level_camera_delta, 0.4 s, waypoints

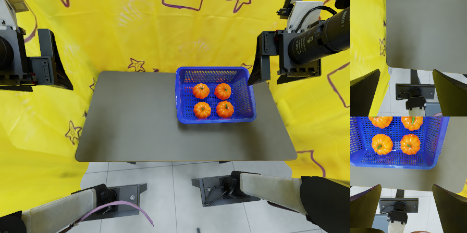R 261 258 241, -4 89 46, 100 0 9, 86. L -286 247 193, -6 86 50, 99 1 10, 87. Camera 564, 4 90 43, 100 -5 0

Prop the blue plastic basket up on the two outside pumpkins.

R503496495501502499501 L500500500500500500500
